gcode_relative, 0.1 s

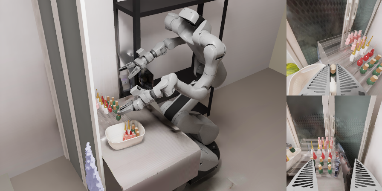R 344 -264 223, 94 -2 -35, -3 -100 -2, 119. L 568 48 176, 65 -50 -57, -60 -80 2, 16. Camera 1243 1311 1272, -46 -69 -56, -83 56 0

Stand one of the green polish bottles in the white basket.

T2 G91 G1 X18.3 Y17.7 Z-3.6 A0.7 B0.5 C-0.4 S0.6
